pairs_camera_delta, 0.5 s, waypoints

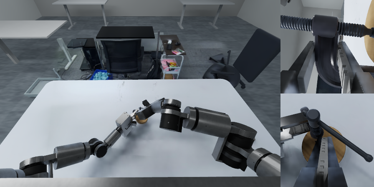R 21 102 712, -34 22 91, 81 -43 40, 0. L -21 115 755, 60 -59 54, 5 70 71, 19. Base. Camera 735, 0 -68 -74

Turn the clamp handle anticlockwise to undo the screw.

R: position x=-5 y=-34 z=+34 rotation rx=-0.1 ry=+1.0 rz=+0.5 | L: position x=-2 y=-2 z=+1 rotation rx=+0.1 ry=-0.1 rz=-0.5 grip=-19 | base forward=+0 left=+0 turn_left=+0.0
